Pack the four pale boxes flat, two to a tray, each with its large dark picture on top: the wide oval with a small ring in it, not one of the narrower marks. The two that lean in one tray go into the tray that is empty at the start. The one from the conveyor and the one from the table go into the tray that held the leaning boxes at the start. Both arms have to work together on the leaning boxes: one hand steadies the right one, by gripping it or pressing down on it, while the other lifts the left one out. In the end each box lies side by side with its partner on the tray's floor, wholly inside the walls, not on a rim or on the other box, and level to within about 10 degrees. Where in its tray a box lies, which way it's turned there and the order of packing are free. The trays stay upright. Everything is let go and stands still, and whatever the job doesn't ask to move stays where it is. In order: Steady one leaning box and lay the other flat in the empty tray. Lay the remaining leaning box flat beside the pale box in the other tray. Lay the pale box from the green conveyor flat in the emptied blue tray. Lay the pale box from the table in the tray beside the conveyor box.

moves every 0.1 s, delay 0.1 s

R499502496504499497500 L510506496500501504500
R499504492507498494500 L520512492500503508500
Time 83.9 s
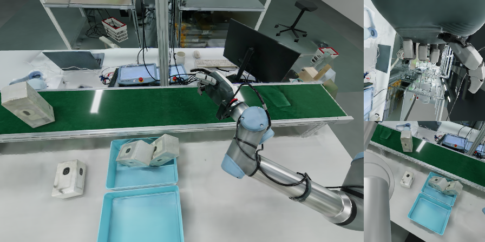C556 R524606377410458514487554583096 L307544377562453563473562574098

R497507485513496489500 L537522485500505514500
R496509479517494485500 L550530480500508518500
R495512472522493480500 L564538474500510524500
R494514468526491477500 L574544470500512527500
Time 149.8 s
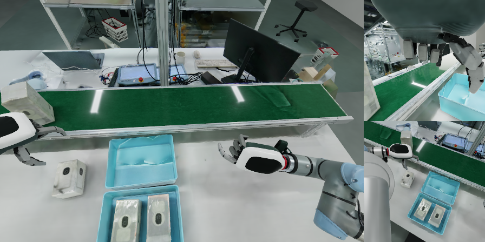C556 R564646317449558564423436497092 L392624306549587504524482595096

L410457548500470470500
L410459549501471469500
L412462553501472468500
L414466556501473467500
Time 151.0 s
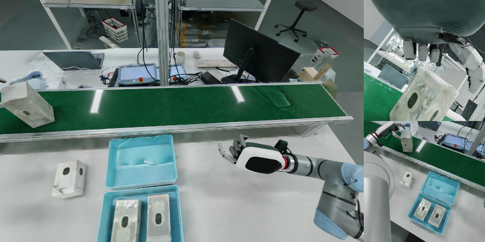C556 R564646317449558564423436497092 L342609348584532544455496589096

L493504510500497494500
L496502505500498497500
L498501502
L498501501
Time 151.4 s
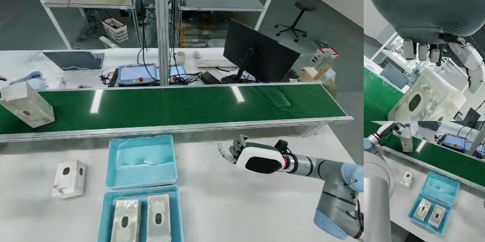C556 R564646317449558564423436497092 L340610351584527546452499588096

hold
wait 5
L497507500500501500500
L492515500500502500500
L493525500
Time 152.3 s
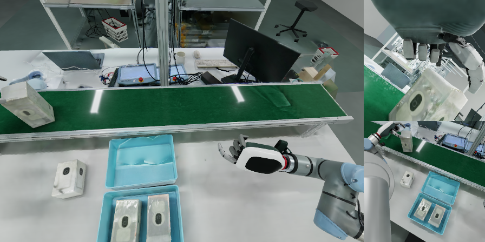C556 R564646317449558564423436497092 L339611351584526547452500587096

L494533500
L496540499
L497543499
L498544499
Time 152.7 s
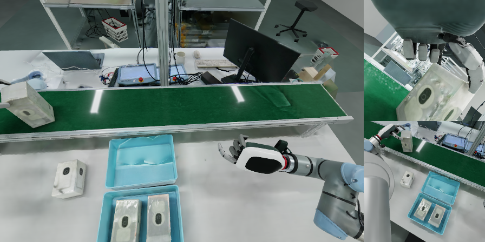C556 R564646317449558564423436497092 L337618351585526545453500588096

L499545499
L499542499
L500539499
L500529499
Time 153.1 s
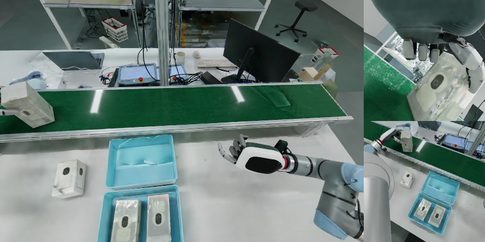C556 R564646317449558564423436497092 L337628351585526545453500588096

L500519499
L500511499
L499505500
L499502500
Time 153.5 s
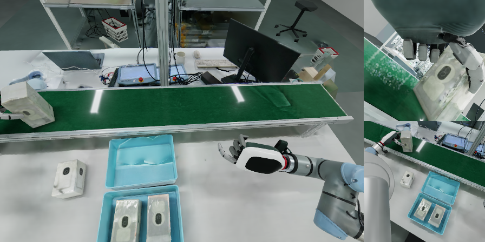C556 R564646317449558564423436497092 L337634351585526545453500588096

hold
hold
L500498500
L500498500
L500498500
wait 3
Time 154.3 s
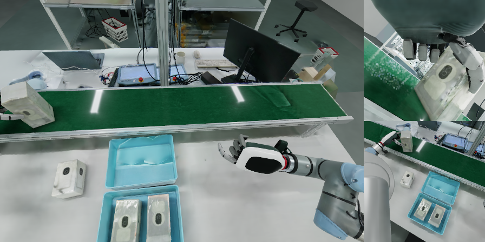C556 R564646317449558564423436497093 L337634351585526545453500588096

hold
hold
hold
L500500500500500500460
L500500500500500500460
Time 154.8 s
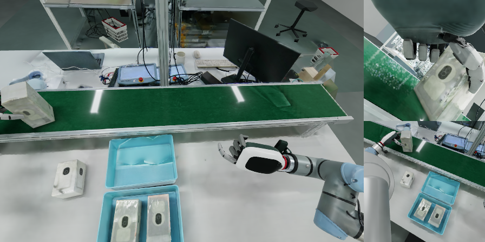C556 R564646317449558564423436497093 L337634351585526545453500588091

L500501500500500500460
L500501500500500500460
L500501500500500500460
L502492499500501502490
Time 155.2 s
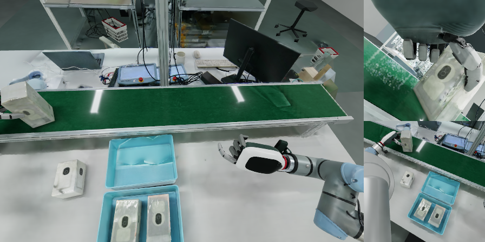C556 R564646317449558564423436497093 L337634351585526545453500588085

L503483499500502503490
L519476495500506509490
L533469492501510514490
L557466486502515521490
L575464481503518526490
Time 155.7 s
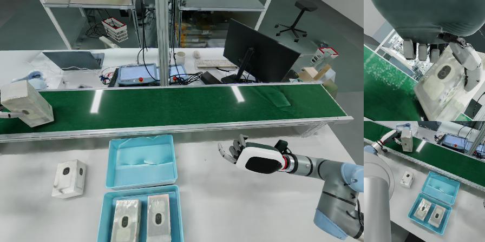C556 R564646317449558564423436497093 L341629350585532542457497590085

L590465476504521530490
L598467473505523532490
L603473470506524533490
L605478469506525534490
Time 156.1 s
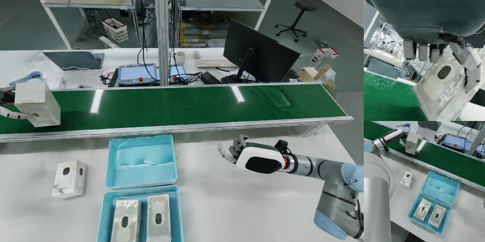C556 R564646317449558564423436497093 L364621344580553527477485596085

L606485469507526533490
L606491468507527533490
L604497467508528532490
L603502467509528532490
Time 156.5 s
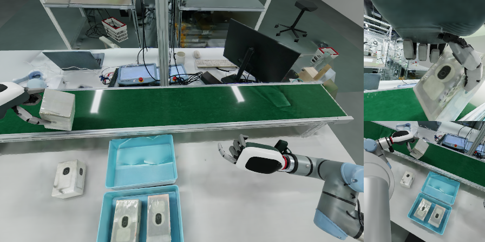C556 R564646317449558564423436497093 L386618338569570516500478597085

L601506466510529530490
L600509466511530529490
L599511465512531528490
L598513465513531527490
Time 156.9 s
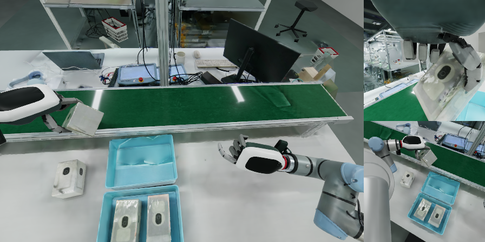C556 R564646317449558564423436497093 L413620329549587507533474591085

L597515464514532526490
L595516464514533524490
L594519464514534523490
L593520465514534522490
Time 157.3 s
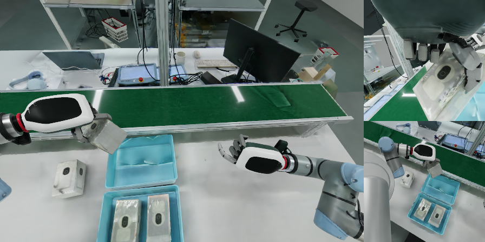C556 R564646317449558564423436497093 L436624321531595507561475575085

L591525468515535521490
L590530470515535521490
L588540478514535521490
L586548484514534522490
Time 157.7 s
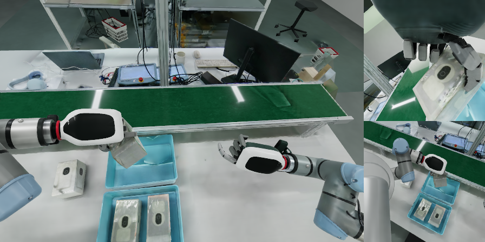C556 R564646317449558564423436497093 L455630315518598511581479555085

L578553492513532522490
L570556499512529521490
L556551503510525519490
L544546505509521516490
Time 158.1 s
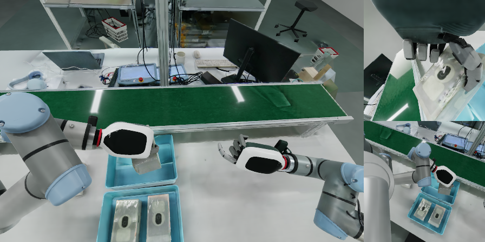C556 R564646317449558564423436497093 L475644312502598521596493527085

L529533504506514511490
L518521503504509507490
L510511501502505504490
L505505501501503502490
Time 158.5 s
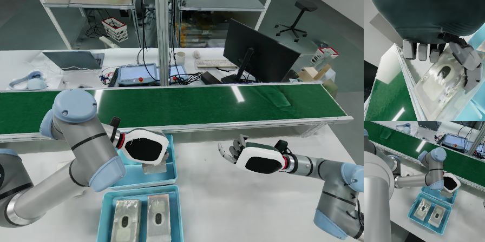C556 R564646317449558564423436497093 L482652313496597525599500516085

L503502500
hold
hold
hold
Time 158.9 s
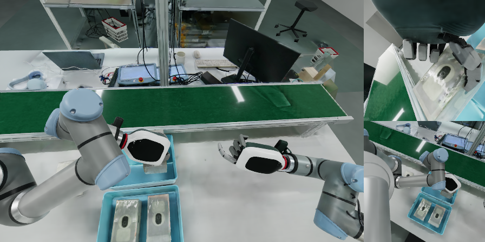C556 R564646317449558564423436497093 L482653314495596526599501514085

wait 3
L500511498
L500523497
L500538496
L500551496500499500490
L500557497
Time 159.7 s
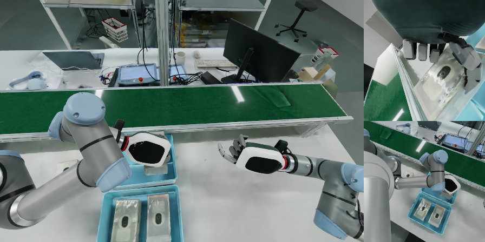C556 R564646317449558564423436497093 L483658313496596526599501514085

L499561498
L499556499
L498551500
L498541500
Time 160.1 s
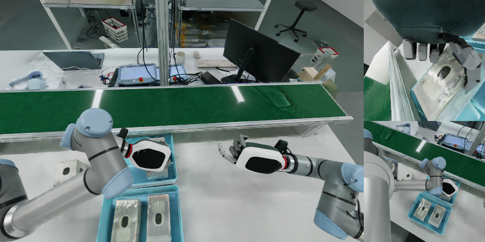C556 R564646317449558564423436497093 L483672312495596526599501514085

L498532500
L499521500500500500518
L499513500500500500518
L499507500500500500518
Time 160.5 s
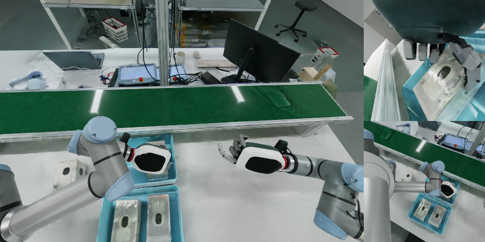C556 R564646317449558564423436497093 L483678312495596526599501514086

L499504500500500500505
L499503500
L499502501
hold
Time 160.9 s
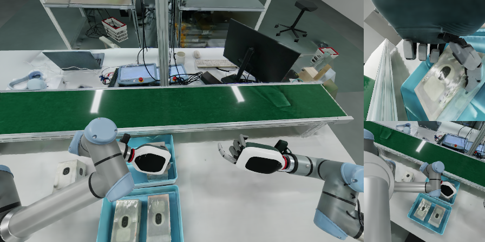C556 R564646317449558564423436497093 L483680312496597526599501514088

L499506500500500496500
L498511500501500491500
L498516500502500484500
L498518499503500478500
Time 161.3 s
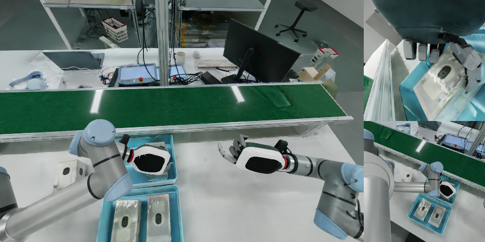C556 R564646317449558564423436497093 L483682312500596526599496514088

L498517499504500475500
L498514499504500474500
L498509498503500481500
L498507498501500487500
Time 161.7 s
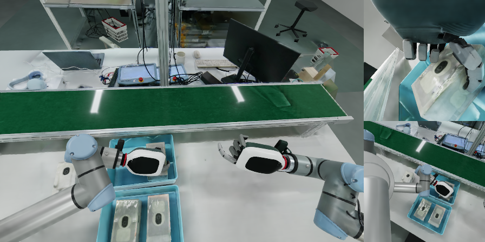C556 R564646317449558564423436497093 L483685313517594529597478514092

L498506497500500493500
L499507497
L500507497
L500508498
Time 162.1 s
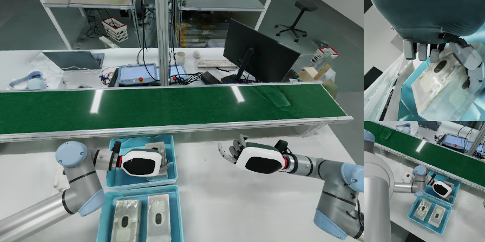C556 R564646317449558564423436497093 L482685313525592531594469513094

L500500500500500500500
hold
L501495500
L501495500
L501495500
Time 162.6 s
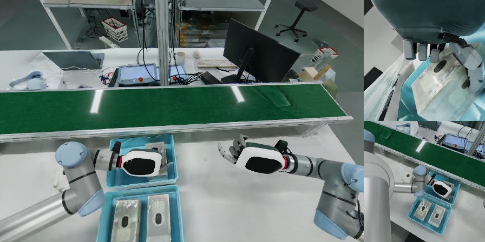C556 R564646317449558564423436497093 L482685313526592531594469513094

L501496500
L501496501
L501497501
L501498501
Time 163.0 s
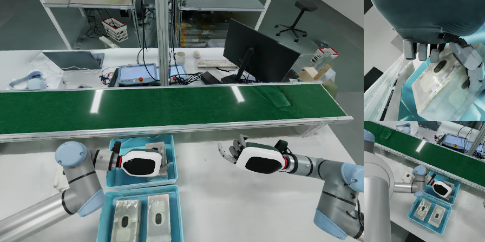C556 R564646317449558564423436497093 L482684313525592530594469513094

hold
hold
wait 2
L499502499499500507500
L499503499497500514500
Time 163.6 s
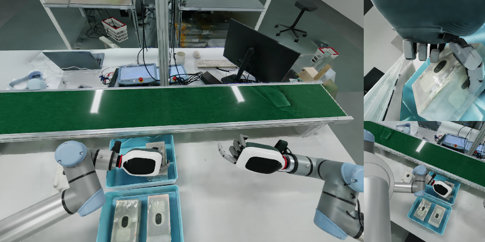C556 R564646317449558564423436497093 L483684313525592530594469513094

L500500499496500523500
L501494499495500529500
L501484499496500526500
L500476499496500521500
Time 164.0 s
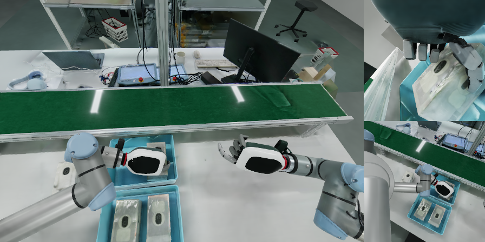C556 R564646317449558564423436497093 L483684313507596528598488514094

L499460499498500514500
L499448499499500508500
L500455499499500504500
L500467499
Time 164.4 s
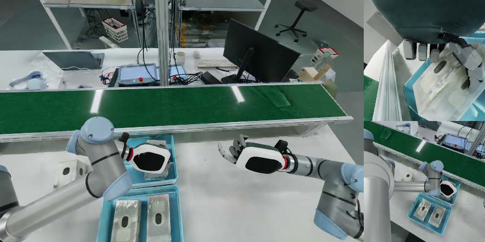C556 R564646317449558564423436497093 L483674313497597526599500514094

L500480499
L500490499
L500495500
L500498500
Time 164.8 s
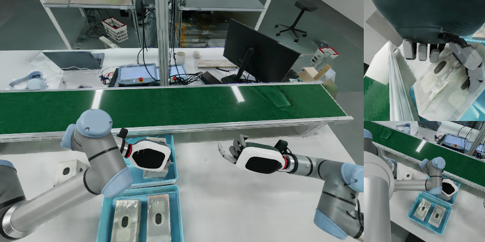C556 R564646317449558564423436497093 L483670313496597525599500514094

hold
hold
hold
hold
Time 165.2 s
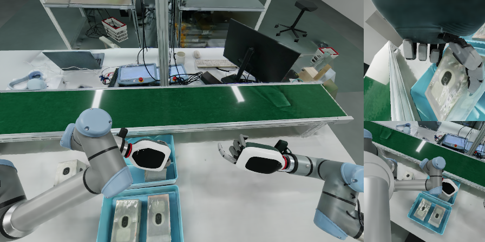C556 R564646317449558564423436497093 L483669313496597525599500514094

hold
L500501500500500500460
L500501500500500500460
L500501500500500500460
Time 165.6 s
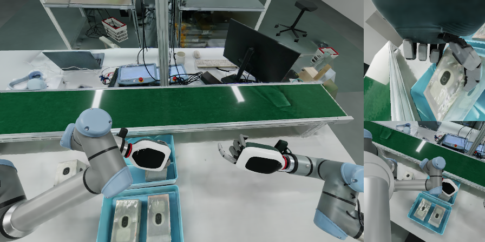C556 R564646317449558564423436497093 L483669313496597525599500514084

L500501500500500500460
L499501500500500500460
L499496501
L499491502
L498491509
L498491516
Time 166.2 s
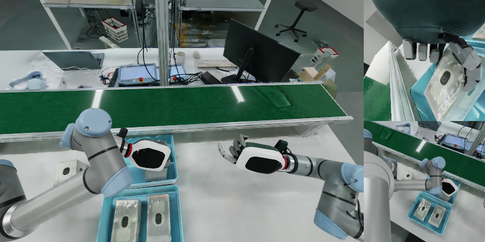C556 R564646317449558564423436497093 L483669313496597525599500514084

L498496519
L498501520
L500507511
L501511502
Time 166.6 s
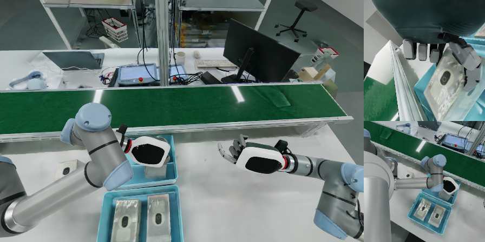C556 R564646317449558564423436497093 L482668317496597525599500514084

L502514493
L502516486
L503518482
L503519480
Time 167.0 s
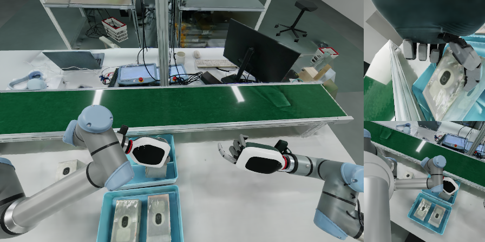C556 R564646317449558564423436497093 L483672316496597525599500514084

L503517482
L503515485
L502510489
L502506493
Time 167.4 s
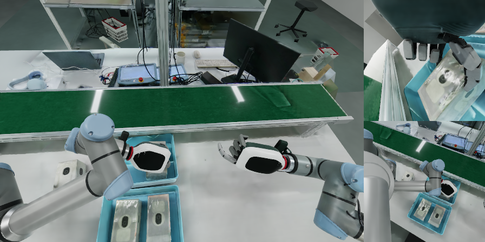C556 R564646317449558564423436497093 L483675312496597525599500515084

L501503496
L501501497
L501500498
hold
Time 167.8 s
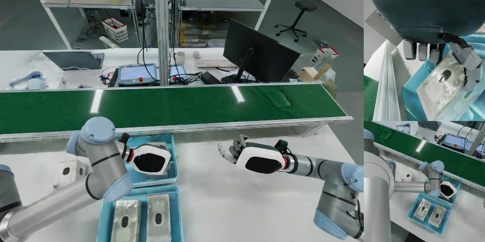C556 R564646317449558564423436497093 L483677311496597525599500514084

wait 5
L499500499502497496490
L498501499504493492490
L498501499504493492519
L499500499503494493519
L499500499501497496519
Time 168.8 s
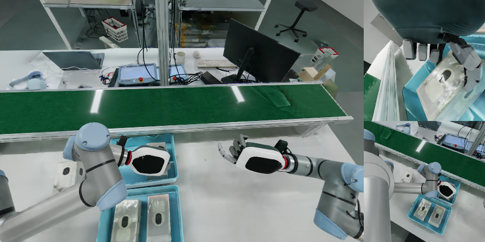C556 R564646317449558564423436497093 L483677310500596528598495519086

L500500499501498498506
hold
hold
hold
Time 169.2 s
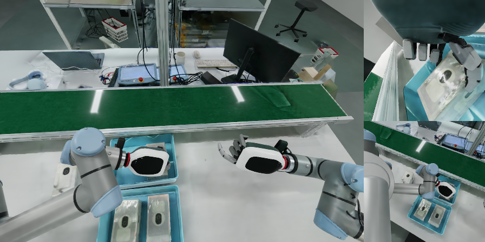C556 R564646317449558564423436497093 L483677310501596529598493520088

L500507500500500496500
L499514500501501493500
L499520500502501487500
L498524500503500483500
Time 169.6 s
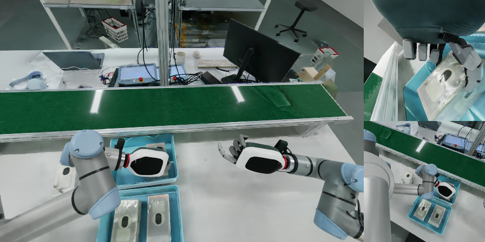C556 R564646317449558564423436497093 L483678310505595530597488520088

L498522500504500481500
L498518500504500480500
L498513499503500485500
L498508499502500490500
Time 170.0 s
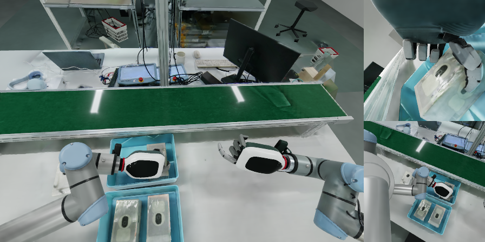C556 R564646317449558564423436497093 L483683310520592533594472519089

L498506499501500495500
L498504499
L498504499
L498504499
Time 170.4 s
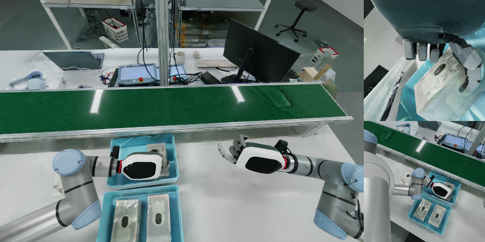C556 R564646317449558564423436497093 L483683310525591534593467519090

L499504499
L499504499
L499504499
L499504499
L499504499
L498504499
L498504499
L498506499500500499500
L499508499500500497500
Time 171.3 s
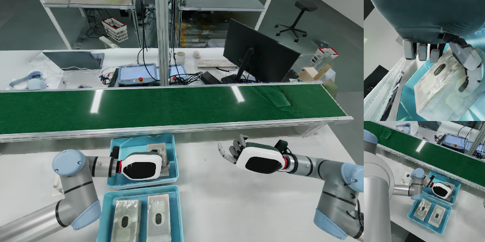C556 R564646317449558564423436497093 L483683310525591534593467519090

L499508499
L499507499
L498506499
L498506499
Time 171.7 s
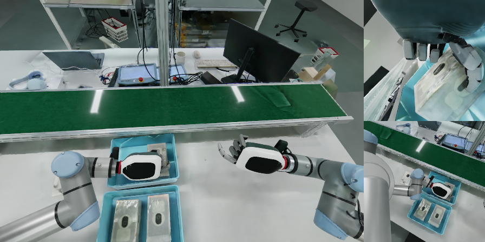C556 R564646317449558564423436497093 L483684310528590535592464519092

L498506499
L498506499
L498506499
L497506499
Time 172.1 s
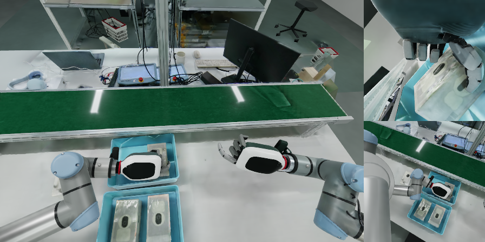C556 R564646317449558564423436497093 L483684310528589535591464519092

L497506499
L497505499
L497505499
L497505499
L497505499
L497507499500501499500
L497510499500501497500
L498509499
L497509499
L497509499
L497508498
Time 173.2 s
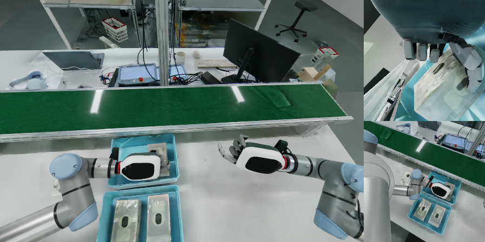C556 R564646317449558564423436497093 L483684310532588535590460518093

L497509498
L497509498
L497509498
L497508498
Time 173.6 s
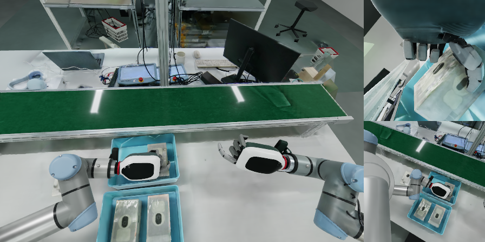C556 R564646317449558564423436497093 L483684310532588535590460518093

L497508498
L497508498
L497508498
L497508498
L497508498
L499502499497500509500
L501496499496500516500
L501492499494500525500
L501488499493500531500
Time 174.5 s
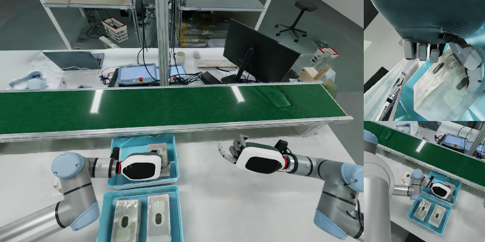C556 R564646317449558564423436497093 L484684310525591534593467519094

L500486496494500527500
L500484494495500522500
L500481486497500514500
L502478481498500508500
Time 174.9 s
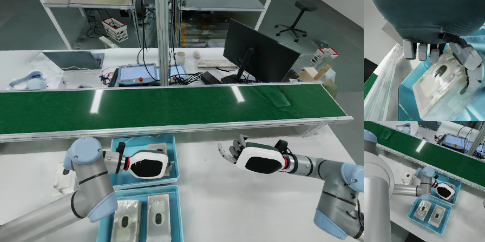C556 R564646317449558564423436497093 L484681309505596529597489520094

L503477476499500504500
L504476473
L504471477
L503467481
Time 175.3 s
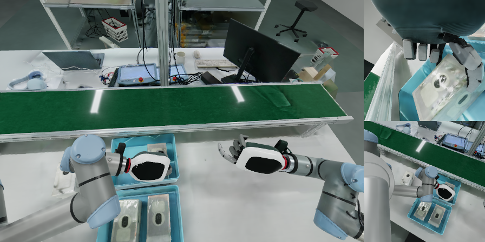C556 R564646317449558564423436497093 L485676304502596528598492520094

L502473487
L501480492
L501488496
L501494498
